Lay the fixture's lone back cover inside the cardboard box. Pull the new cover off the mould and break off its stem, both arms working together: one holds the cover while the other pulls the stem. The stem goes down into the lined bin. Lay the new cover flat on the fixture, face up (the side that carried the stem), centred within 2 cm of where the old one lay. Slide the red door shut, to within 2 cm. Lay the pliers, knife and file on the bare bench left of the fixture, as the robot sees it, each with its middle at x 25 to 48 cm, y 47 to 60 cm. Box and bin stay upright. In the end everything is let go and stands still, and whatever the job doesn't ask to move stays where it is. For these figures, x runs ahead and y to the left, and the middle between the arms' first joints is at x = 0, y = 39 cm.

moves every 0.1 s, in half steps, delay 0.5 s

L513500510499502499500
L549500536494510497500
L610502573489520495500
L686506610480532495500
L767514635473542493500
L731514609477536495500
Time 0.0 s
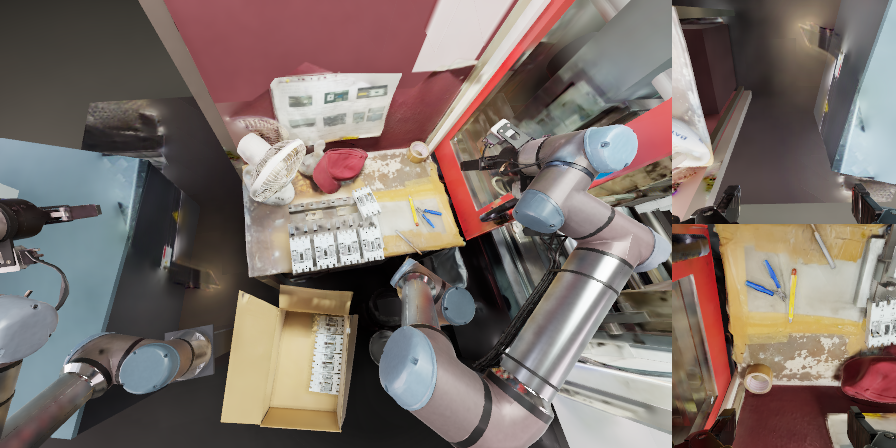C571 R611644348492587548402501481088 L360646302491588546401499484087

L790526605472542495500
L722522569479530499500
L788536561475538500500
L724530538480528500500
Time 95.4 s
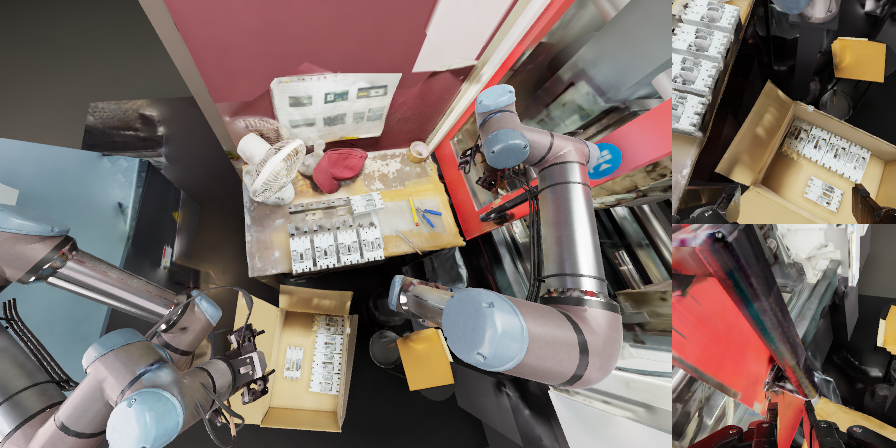C571 R642661337555578469425530442023 L471676222533593512535500406088

hold
hold
hold
R507502490501500499478
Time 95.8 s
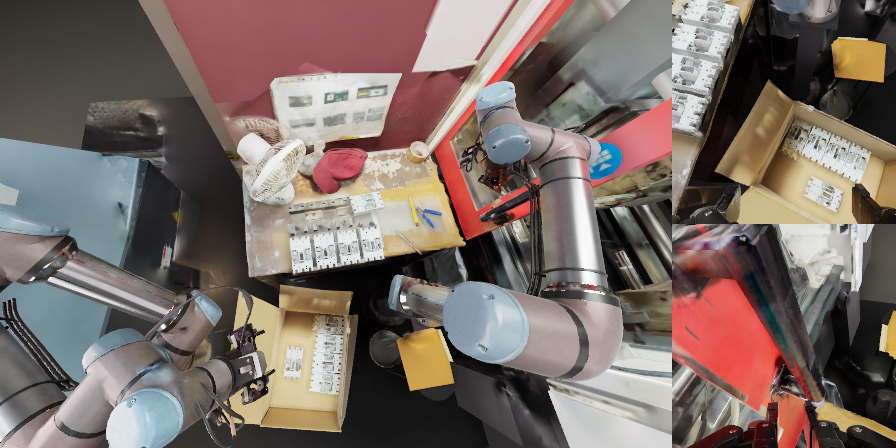C571 R643660338556576468425530441023 L471676222533593512535500406088

R515502481501500499478
R524502473501502499478
R531500468
R533500465500502500490
R535500464
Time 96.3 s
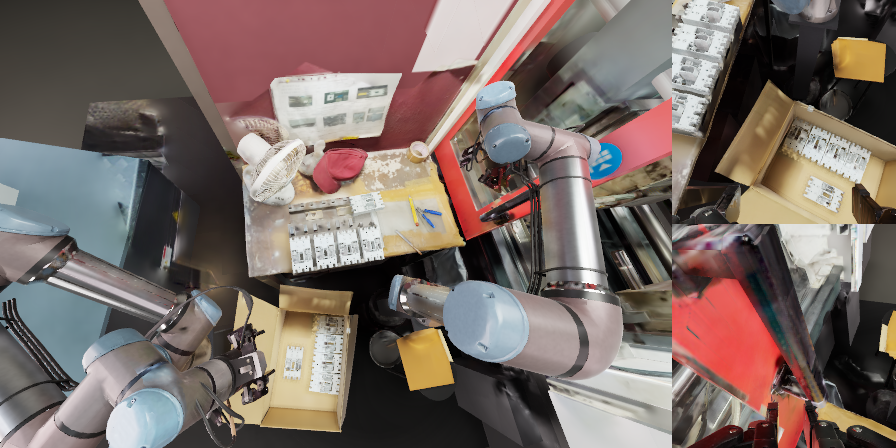C571 R643660338556576468425530441023 L471676222533593512535500406088

R535500464500504500500
R530500465
R525500463501506499500
R520500459501506499500
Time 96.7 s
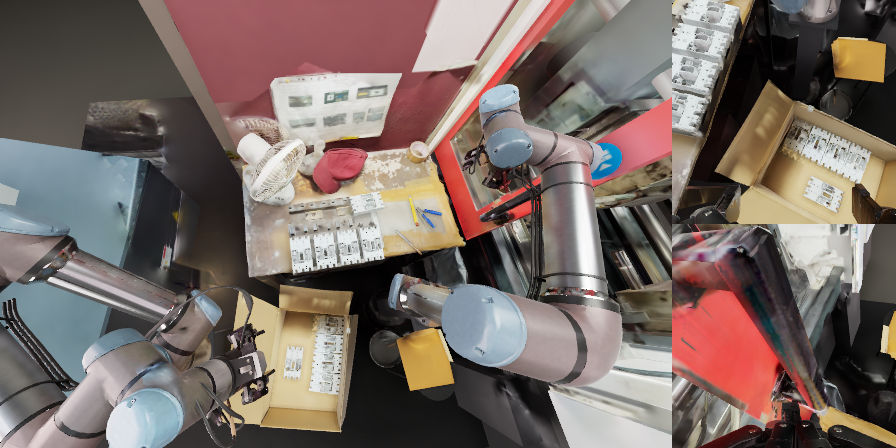C571 R645660335556576468425530442000 L471676222533593512535500406088

R516500452500508497500
R513500452501508499500
R512500450500508497500
R510500449501508499500
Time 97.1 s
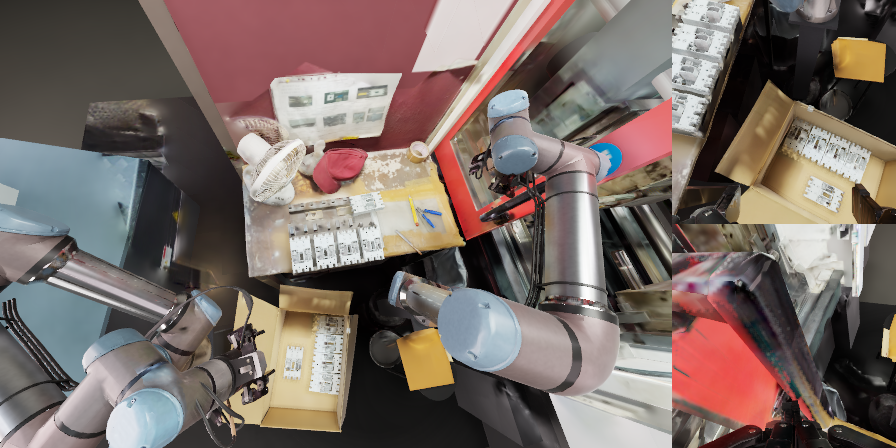C571 R649660331555577467424530443000 L471676222533593512535500406088

R510500449500508497500
R510500449499508499500
R508502460499508499500
R506502459500508500500
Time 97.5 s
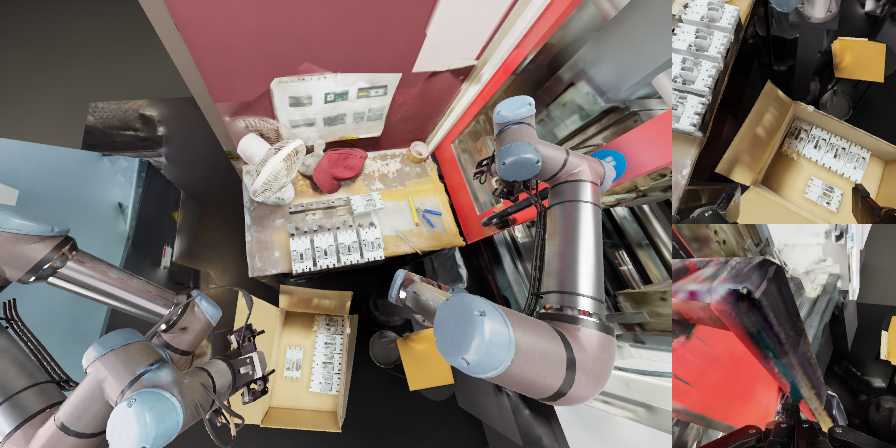C571 R651660326555576466422531445000 L471676222533593512535500406088

R506502459501508499500
R508502455501508499500
R508502452501508499500
R509500450500510497500
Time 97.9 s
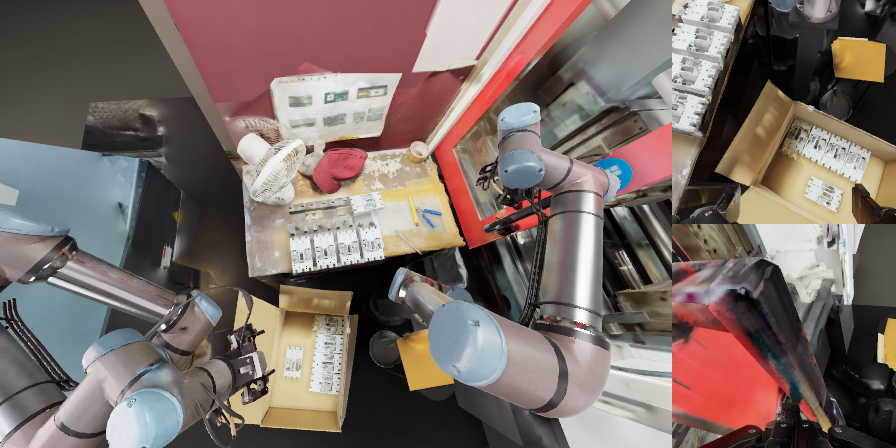C571 R653660320554576464421532448000 L471676222533593512535500406088

R509500450499510499500
R509500448499510499500
R509500448499510499500
R506502459500508500500
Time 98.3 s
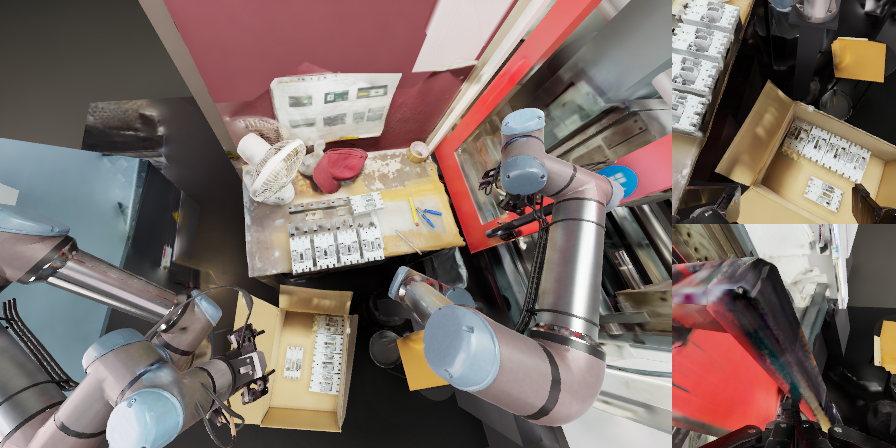C571 R654660315553576463419533451000 L471676222533593512535500406088

R506502459501506499500
R506502459501506499500
R508502455501508499500
R508500452500508497500
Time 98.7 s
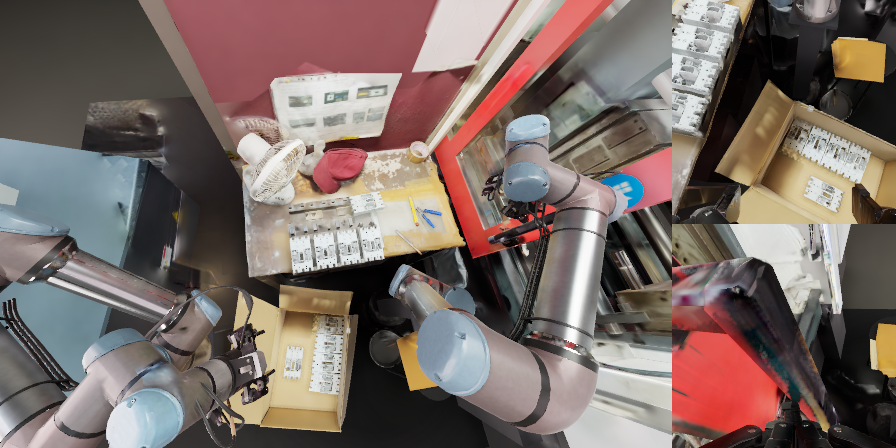C571 R655660310552576461417533454000 L471676222533593512535500406088

R509500450500510497500
R509500450500510497500
R508500449499510499500
R508502449499510499500
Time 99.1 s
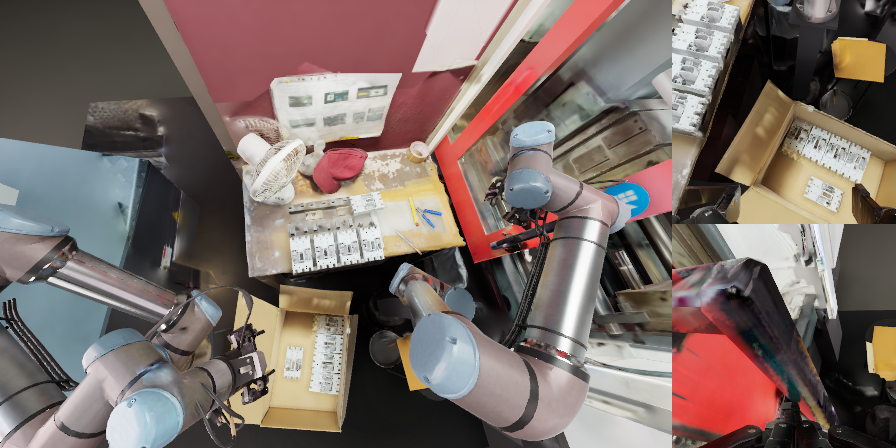C571 R656660305551576459416534457000 L471676222533593512535500406088

R506502459499506499500
R506502459500506500500
R506502459501506499500
R506502456501508499500
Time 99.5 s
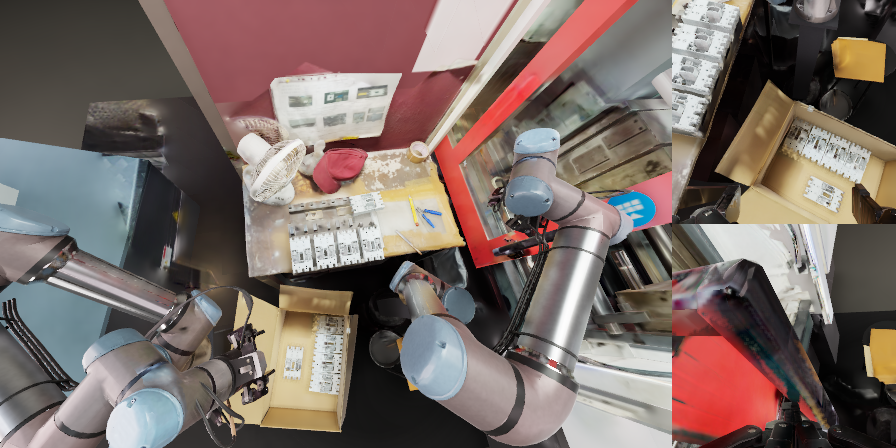C571 R657660299550575458415535461000 L471676222533593512535500406088

R506500453500510497500
R506500450500510497500
R508500449500510497500
R508502449499510499500
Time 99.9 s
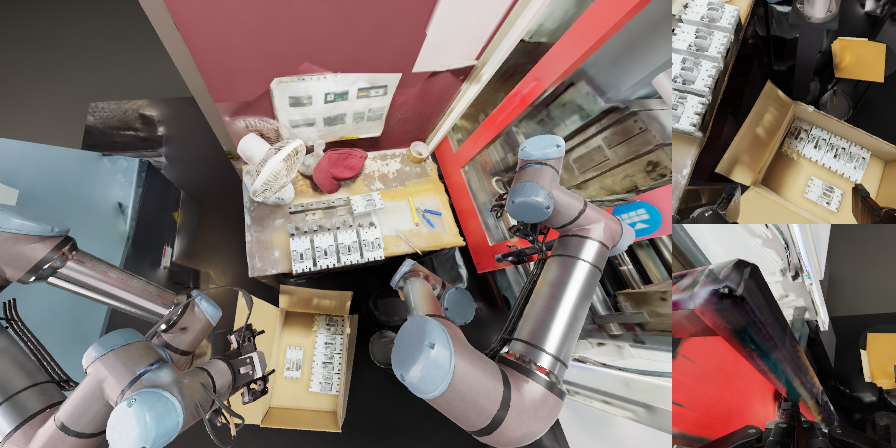C571 R657660294549575456414535464000 L471676222533593512535500406088

R508502449499510499500
R505502460500506500500
R505502460500506500500
R505500460501506499500
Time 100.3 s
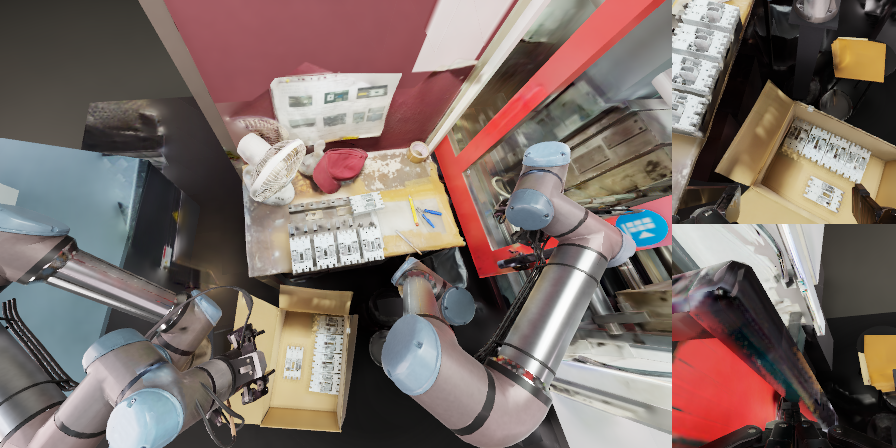C571 R658660288548575455413536467000 L471676222533593512535500406088

R506500456501508499500
R506500453500508497500
R506502450500510497500
R506502450500510497500
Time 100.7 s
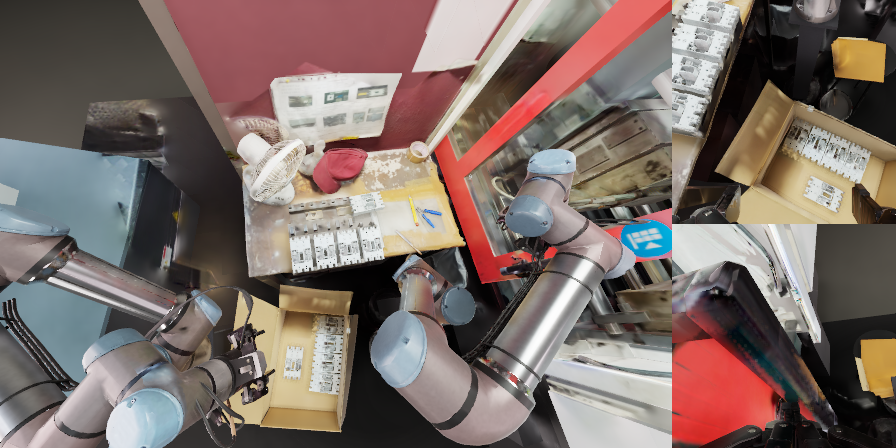C571 R659660283547575453412537470000 L471676222533593512535500406088

R508502449500510497500
R508502449500510497500
R505500460499508499500
R505500460499508499500
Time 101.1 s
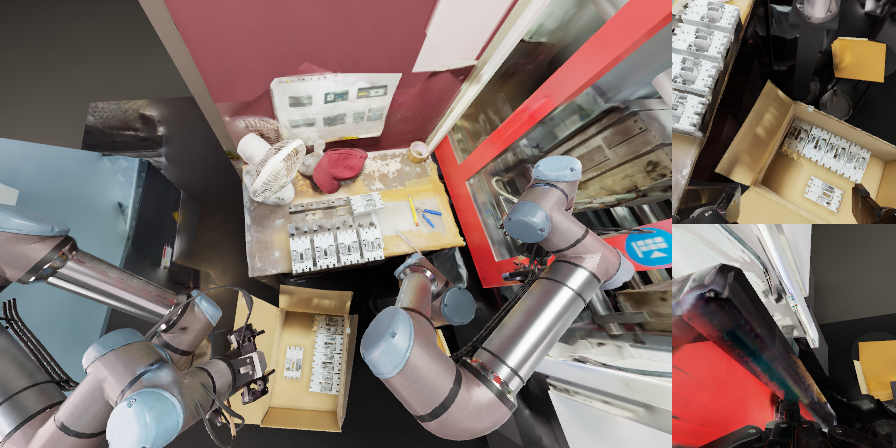C571 R660660278546575452411537473000 L471676222533593512535500406088

R503500459500508500500
R505500455500508500500
R505500452501508499500
R506502450500508497500
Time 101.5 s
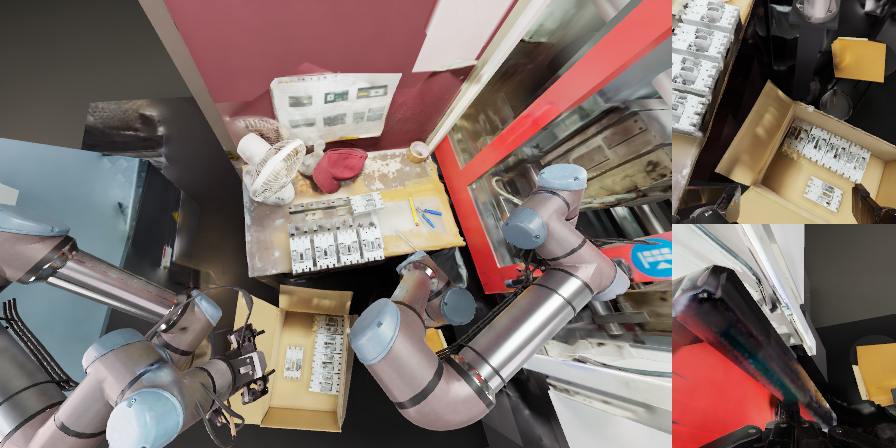C571 R661660272545574450410538477000 L471676222533593512535500406088

R506502450500508497500
R506502450500510497500
R506502450500510497500
R505502460499508499500
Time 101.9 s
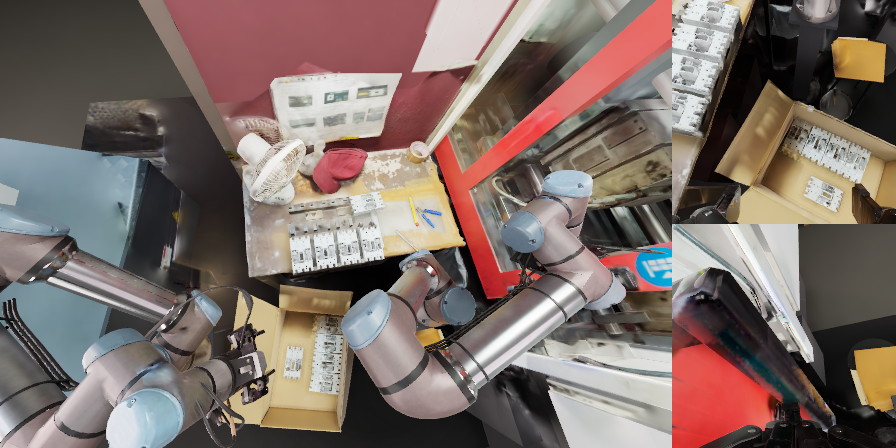C571 R661660267543574448410538480000 L471676222533593512535500406088

R505500460499508499500
R505500460500508500500
R505500457501508499500
R505500452501508499500
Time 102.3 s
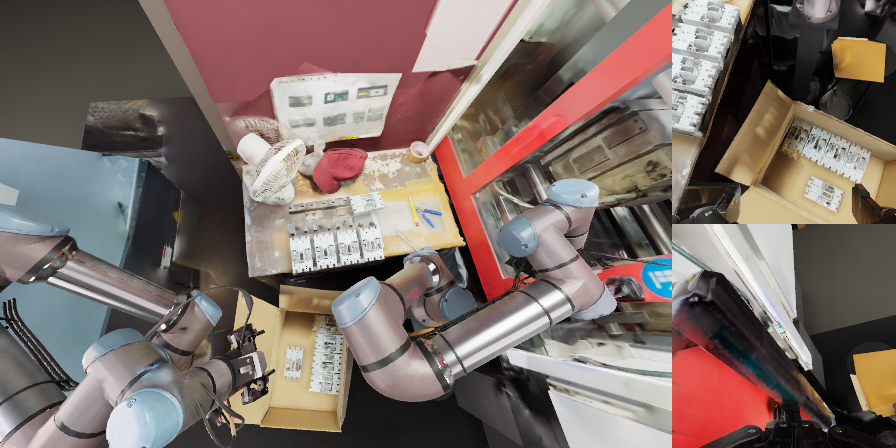C571 R662660261542574447410540484000 L471676222533593512535500406088

R506502450500508497500
R506502450500510497500
R506502450500510497500
R506502450500510497500
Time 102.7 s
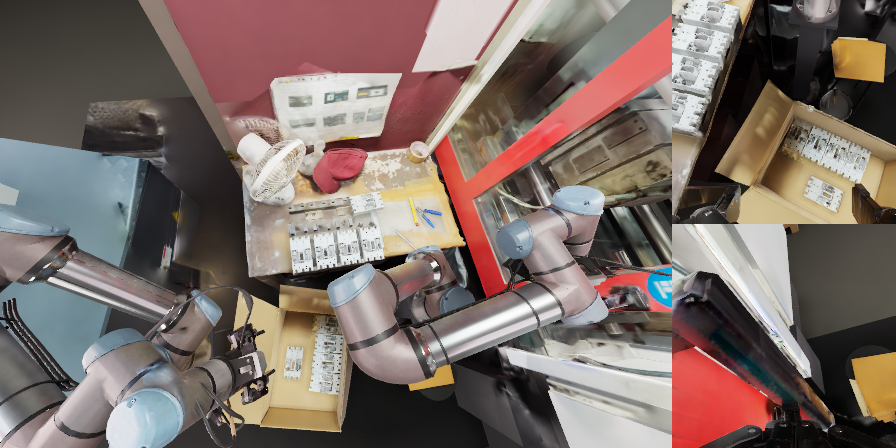C571 R663660256540573445409540487000 L471676222533593512535500406088

R505500460499508499500
R505500460499508499500
R505500460499508499500
R506500456499508499500
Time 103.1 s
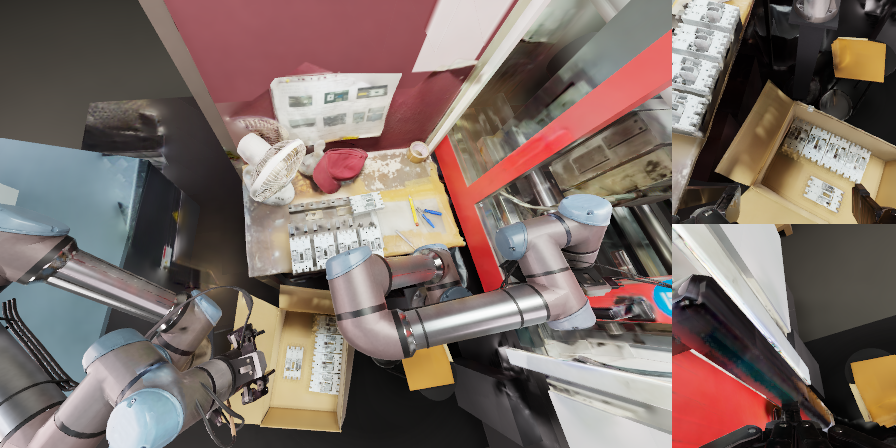C571 R664660250539573444409541490000 L471676222533593512535500406088

R506500453500508497500
R506500450500510497500
R506500450500510497500
R506502450500510497500
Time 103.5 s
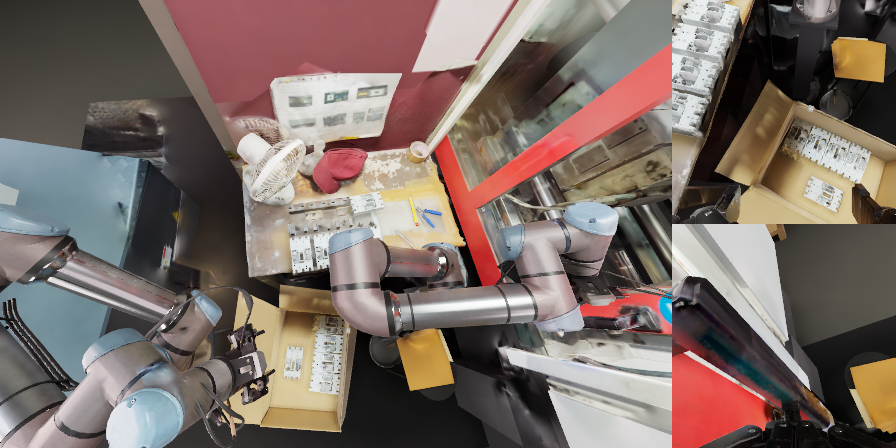C571 R664660245537573443409542494000 L471676222533593512535500406088

R506502450499510499500
R505502460500508500500
R505500463500506500500
R504500465500506500500
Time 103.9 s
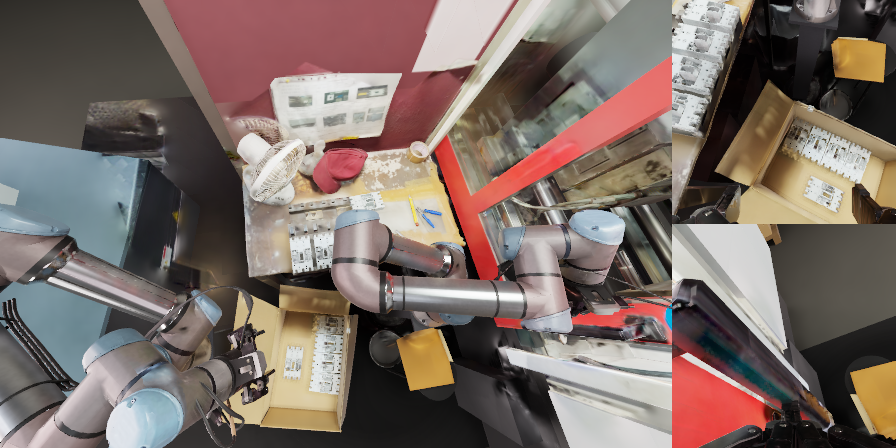C571 R665660240536573442409542497000 L471676222533593512535500406088

R505500466499506499500
R505500466499506499500
R505500469499506499500
R504500470500506497500
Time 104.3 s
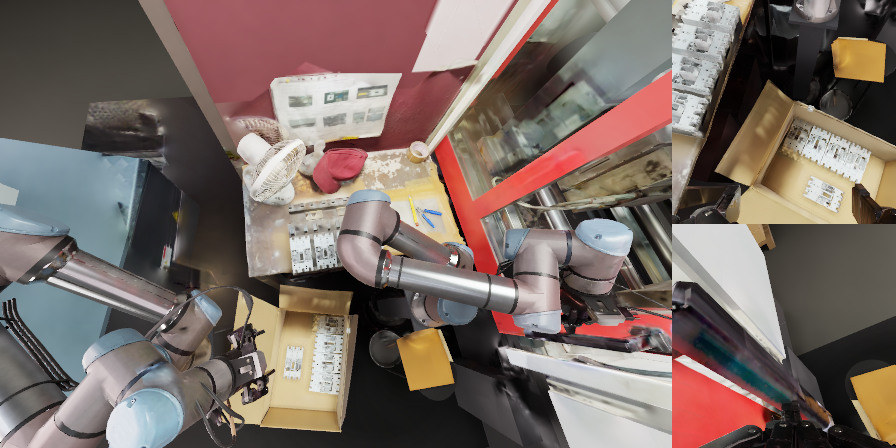C571 R666660234534572440410543501000 L471676222533593512535500406088

R504502473
R504502476
R502502477500504500500
R502502480
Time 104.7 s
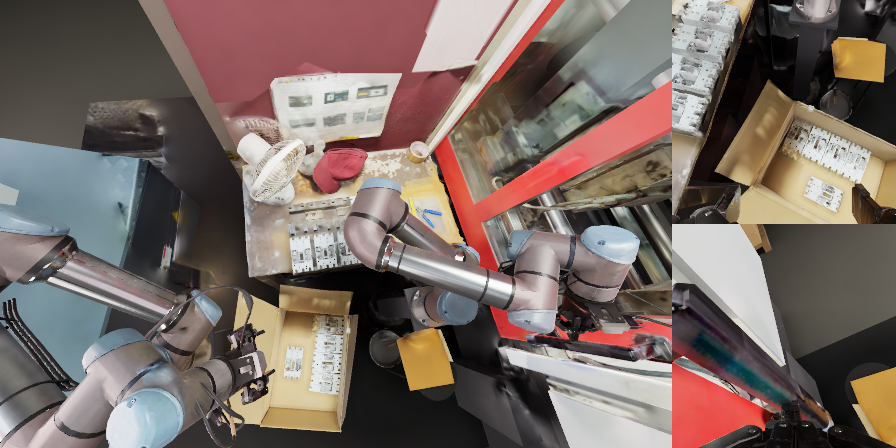C571 R667660230533572439410543503000 L471676222533593512535500406088

R503502483500504500500
R501500484
R503500486
R501500487
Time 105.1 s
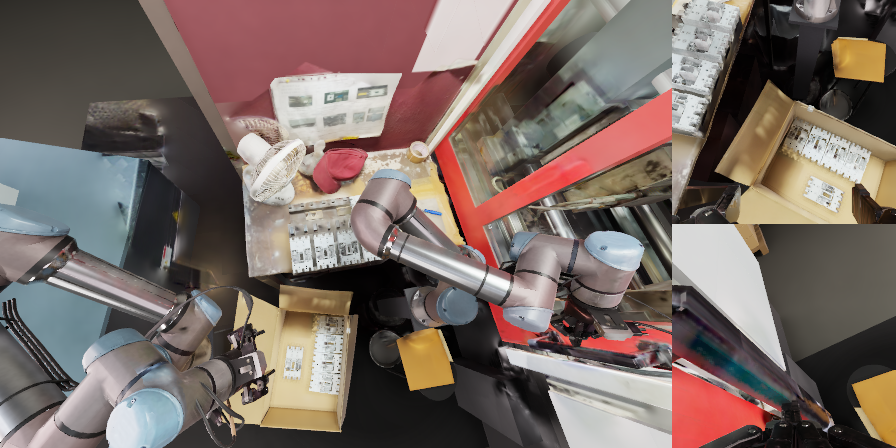C571 R667660227532572439410544505000 L471676222533593512535500406088

R501502487500504500500
R501502490
R501502490
R501502490
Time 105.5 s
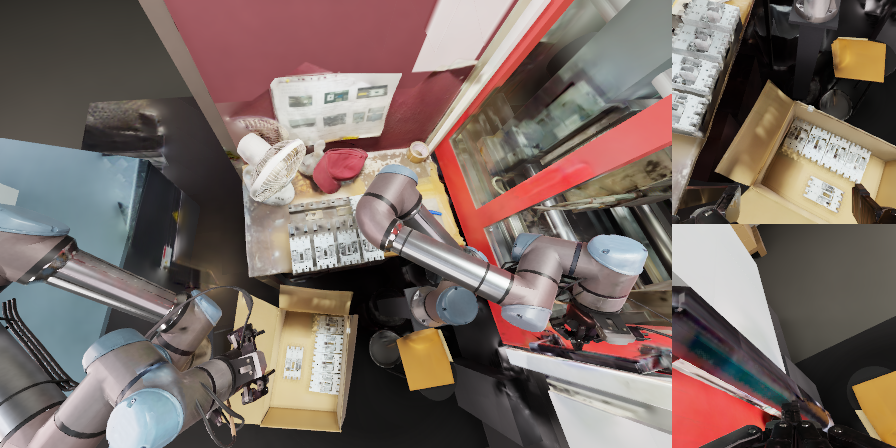C571 R667660225531572438410544506000 L471676222533593512535500406088

R501502490
R501502490
R501502490
R501502490500502500500
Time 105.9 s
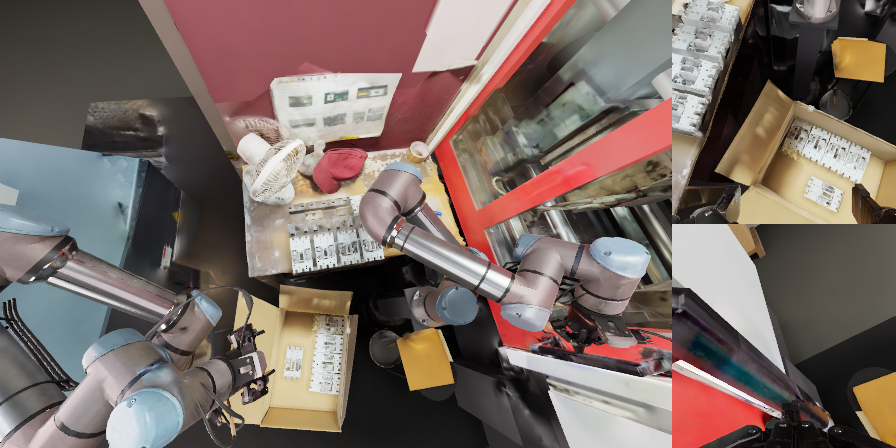C571 R668660224531572438411544507000 L471676222533593512535500406088

R500502492
R500502492
R500502492
R501502493
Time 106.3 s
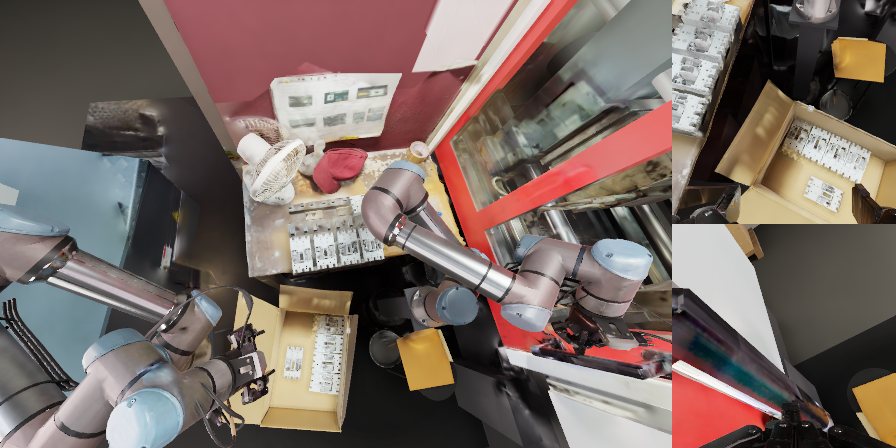C571 R668660222530572438411544508000 L471676222533593512535500406088

R501500496
hold
hold
hold
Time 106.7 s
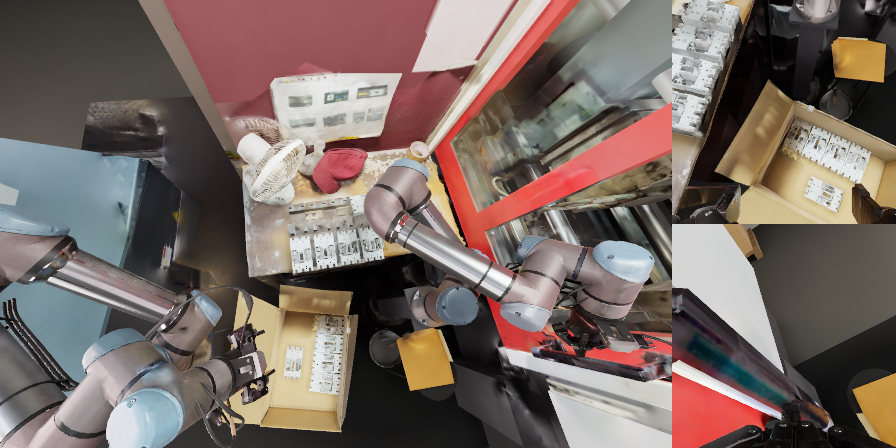C571 R668660221530572438411544508000 L471676222533593512535500406088

R502500507500500497500
R506500531503494491500
R511498566507488484500
R515496609515478476500
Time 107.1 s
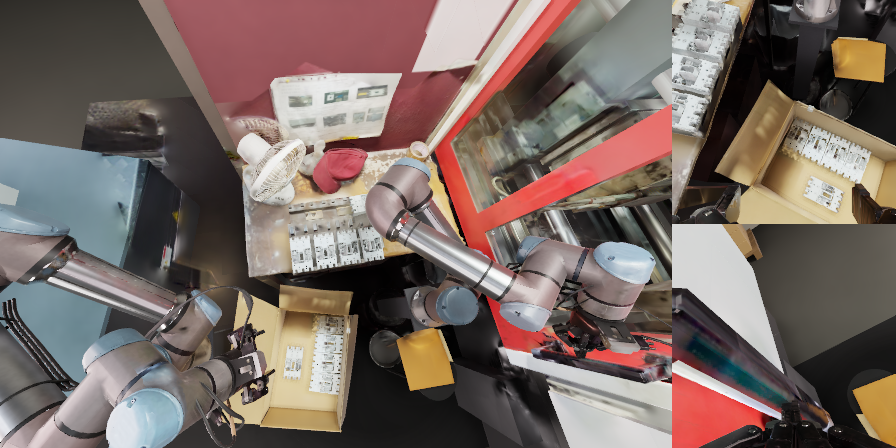C571 R668660221530572438411544509000 L471676222533593512535500406088

R510494651522470468500
R496494688530462463500
R474490714539456460500
R448492727547450460500
R418494726554448464500
R392496716559448468500
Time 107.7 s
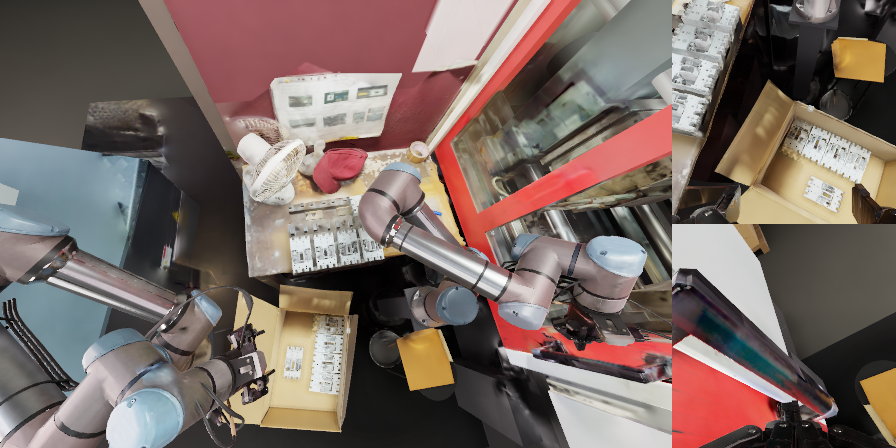C571 R669660227537572441413549506000 L471676222533593512535500406088

R371498695560448475500
R360500668558452483500
R361502636552456489500
R376502600544462495500
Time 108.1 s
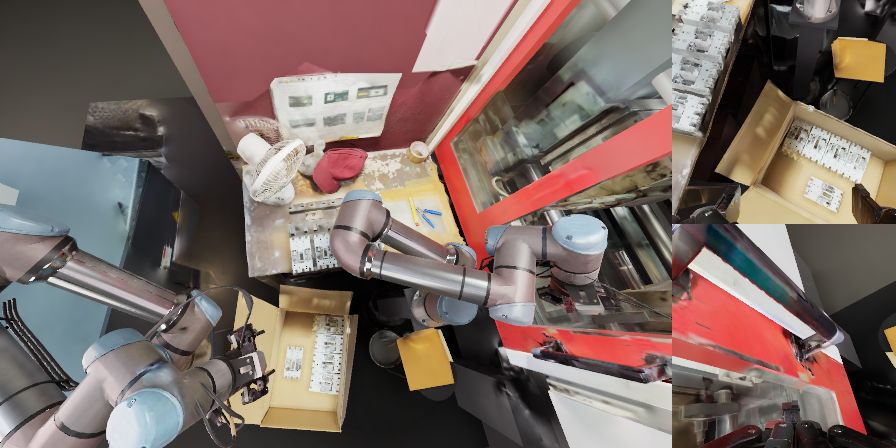C571 R668659252557571460422563500000 L471676222533593512535500406088

R404502568532472498500
R434502542523482500500
R459502522513490501500
R478500512507494501500
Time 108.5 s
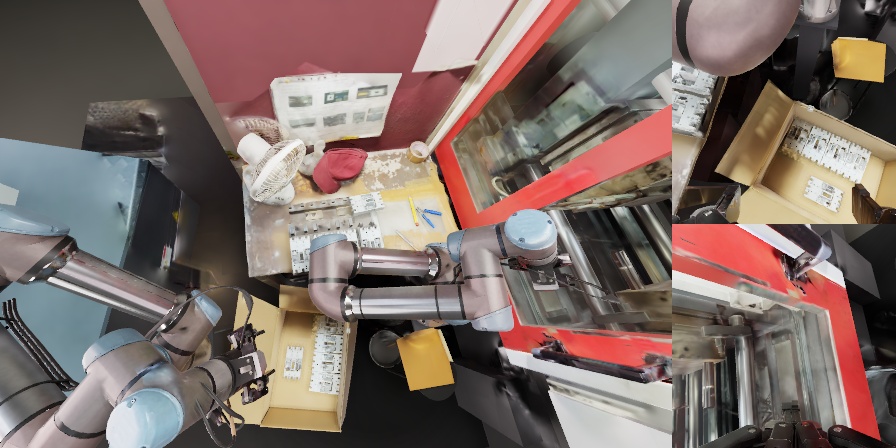C571 R655659276571570491430571500000 L471676222533593512535500406088

R487500504
R493500502
hold
hold
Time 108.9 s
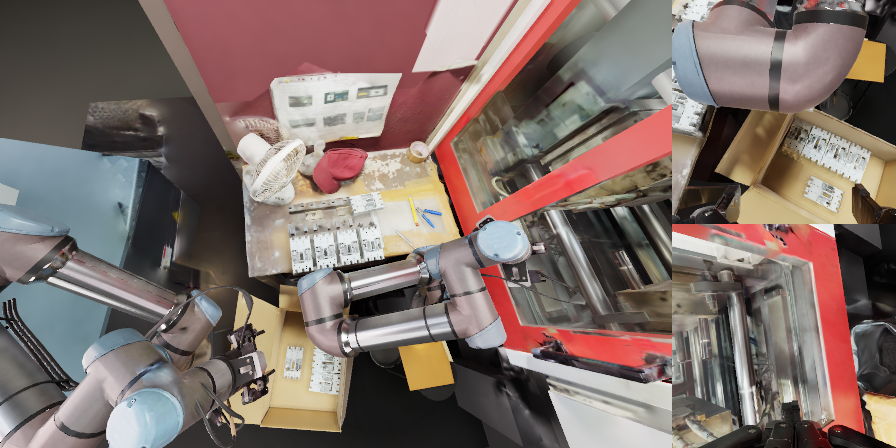C571 R642659286572569511431572502000 L471676222533593512535500406088

hold
hold
R503500503
R509502511500496503500
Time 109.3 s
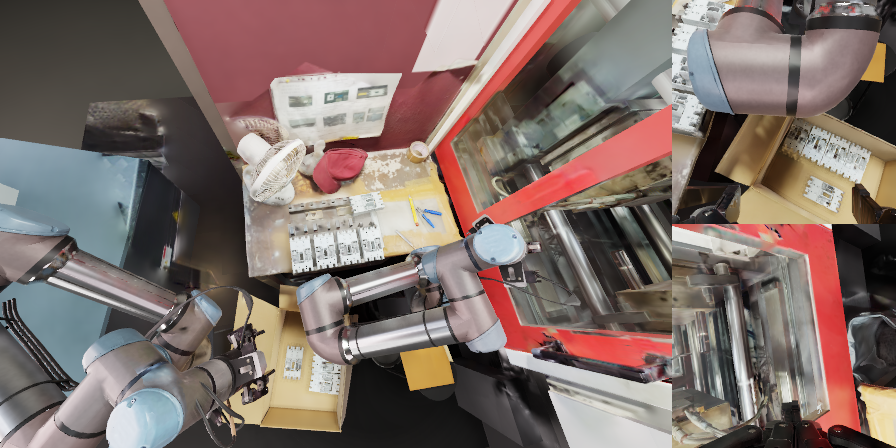C571 R640659287572569513431572502000 L471676222533593512535500406088

R517508525499492510500
R526516542500484517500
R534526563499478524500
R538538581498472531500
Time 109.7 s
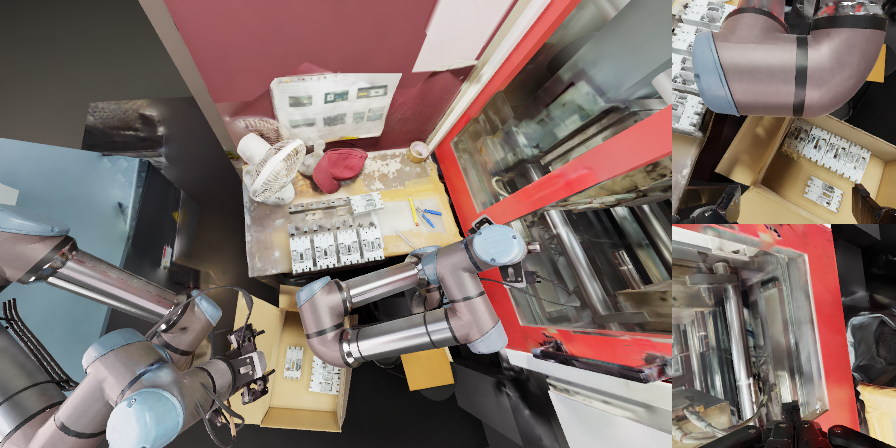C571 R640659287571569514431572502000 L471676222533593512535500406088

R539554604495468537500
R533572624492464543500
R522592641487460546500
R504614657484458548500
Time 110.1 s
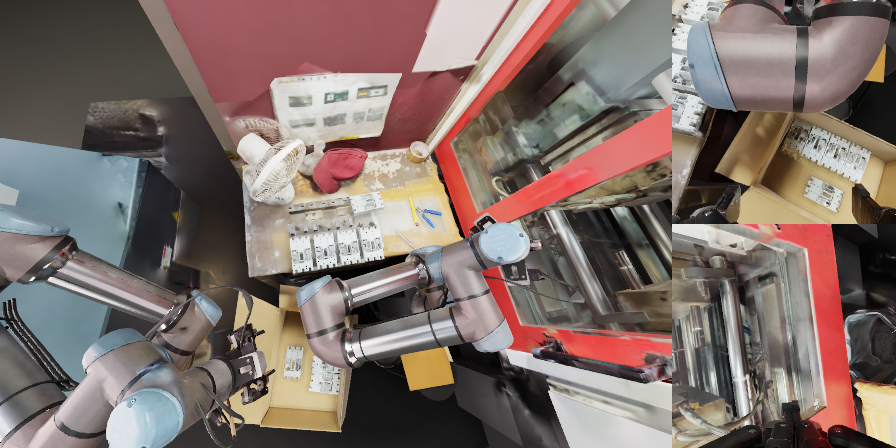C571 R642660290569571516428569500000 L471676222533593512535500406088

R485634666480456550500
R461652668475456549500
R437670664471458547500
R414680653468458544500
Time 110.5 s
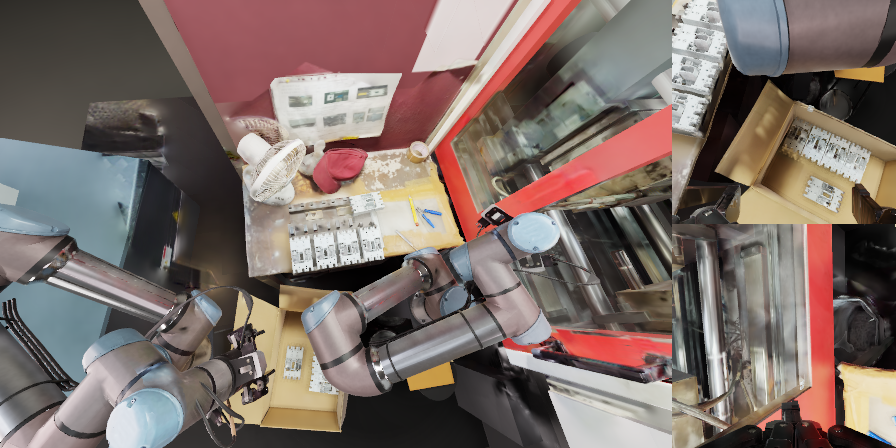C571 R647665301555580523419558489000 L471676222533593512535500406088

R395688638467460540500
R382688617467462535500
R376682594468466530500
R378668572469470526500
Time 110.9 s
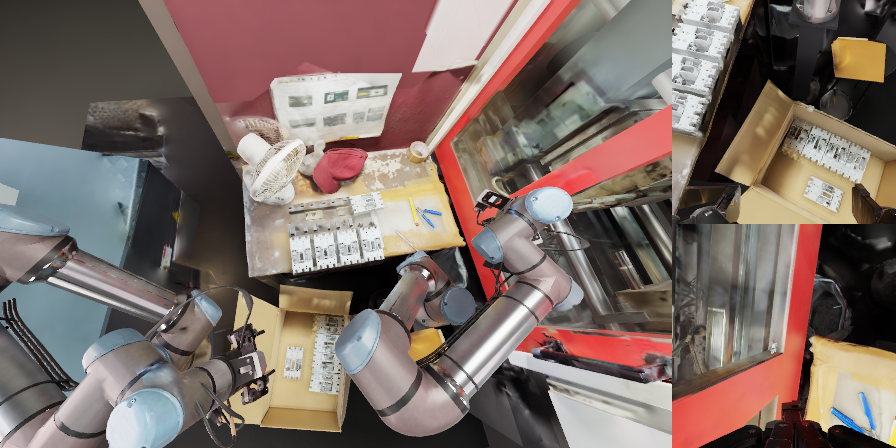C571 R646680320533591524413539470000 L471676222533593512535500406088

R388648550472474520500
R404622533476480516500
R428590520483486512500
R454558511490490507500
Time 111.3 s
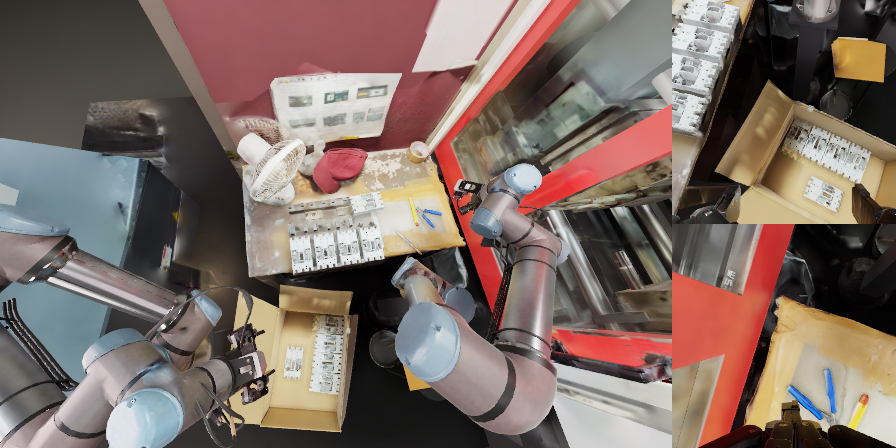C571 R635702338513598515415519451000 L471676222533593512535500406088

R475532506493494504500
R486516503
R494508500
hold
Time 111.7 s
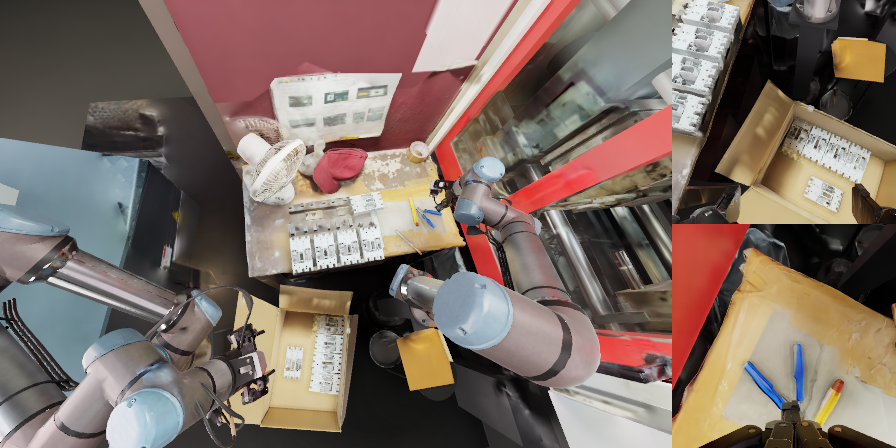C571 R621721345503600504420504440000 L471676222533593512535500406088

hold
hold
hold
hold
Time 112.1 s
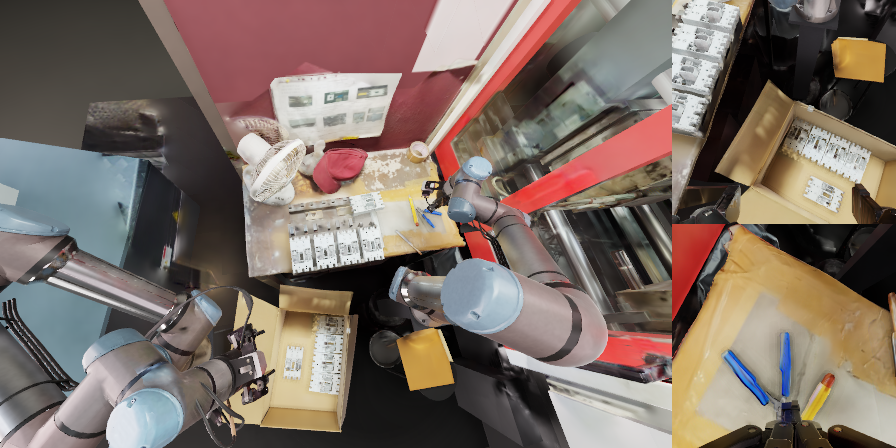C571 R617726346500600500422500438000 L471676222533593512535500406088

R504510496500500500535
R508520491500502500535
R511530488500502500535
R512538484500500500535
R514542483500500500523
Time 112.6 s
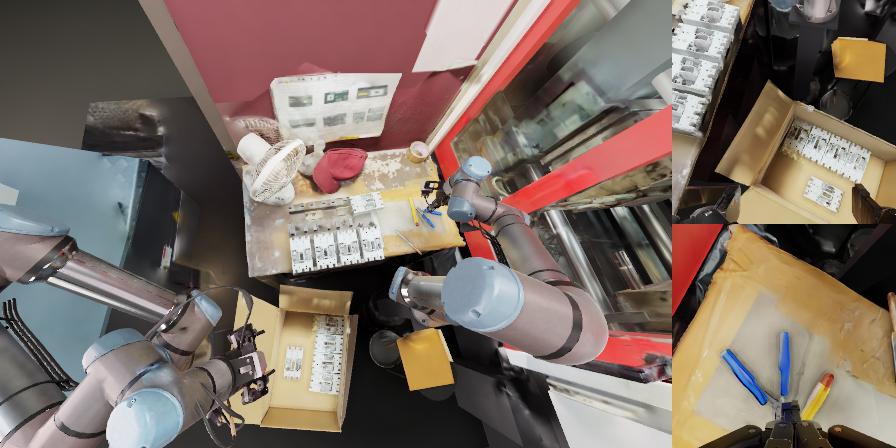C571 R617727346500600499422500438000 L471676222533593512535500406088

R511536486500500500508
R512538484
R512538484
R514540483
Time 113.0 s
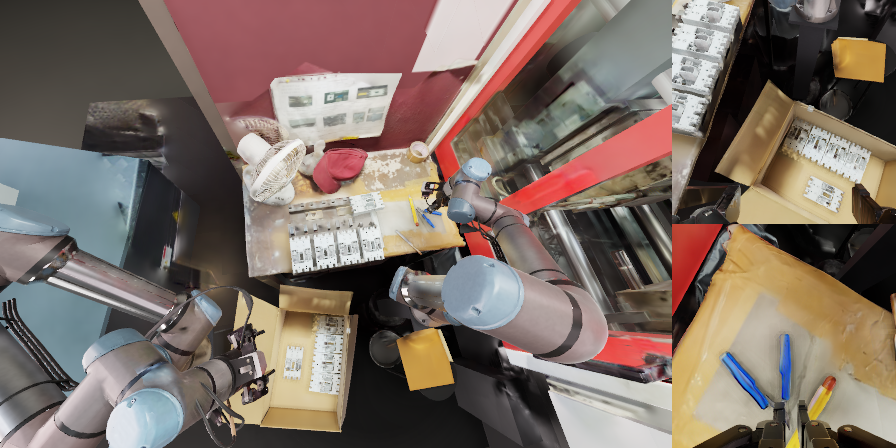C571 R618728345500600499422500438020 L471676222533593512535500406088

R514542483
R515544481
R512536484
R508538489
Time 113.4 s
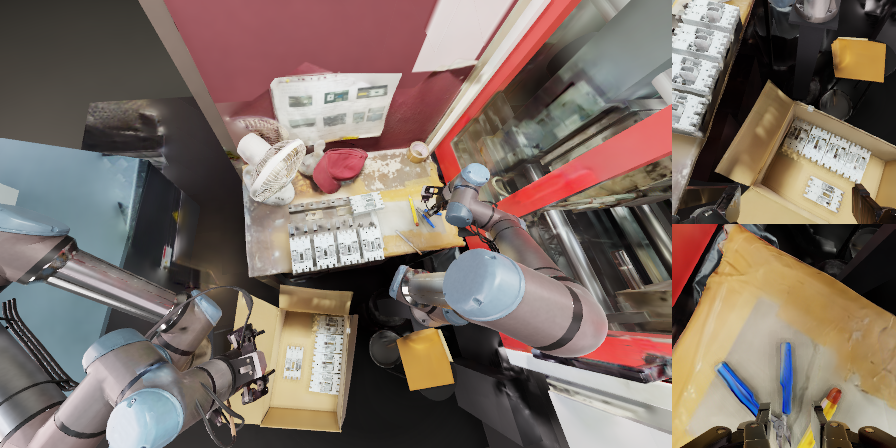C571 R619733344500600500422500438035 L471676222533593512535500406088

R504538493
R501538496
R500530497
R500526497
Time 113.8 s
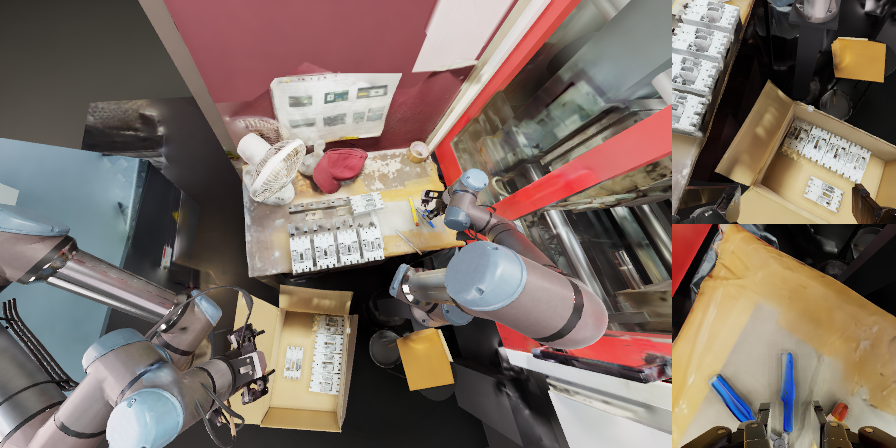C571 R621737342500600500422500438035 L471676222533593512535500406088

R500522497
R501516499500500500465
R501512499500500500465
R500508500500500500465
